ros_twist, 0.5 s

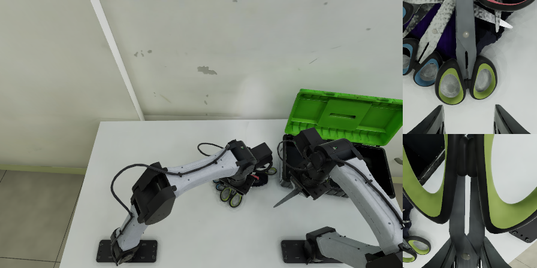R 162 -254 160, -1 2 -100, -83 -56 0, 20. L 195 -58 91, 1 -3 -100, -54 -84 1, 41. Camera -98 35 918, 53 3 -85, 1 -100 -3

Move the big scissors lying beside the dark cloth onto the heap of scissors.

right_twist: {linear: {x: 0.000, y: 0.000, z: 0.000}, angular: {x: 0.00, y: 0.00, z: 0.00}}
right_gripper: {position: 0.000}
left_twist: {linear: {x: -0.001, y: 0.001, z: -0.001}, angular: {x: -0.01, y: 0.00, z: 0.01}}
left_gripper: {position: 0.040}
